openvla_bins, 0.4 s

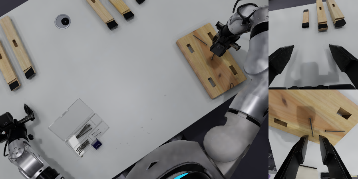R 276 -144 749, -2 21 98, -79 -60 11, 25. L -393 76 739, -48 -59 65, 85 -48 19, 85. Camera 773, 0 -18 -98

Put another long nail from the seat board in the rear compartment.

128 129 128 128 128 127 78 128 128 128 128 128 128 255
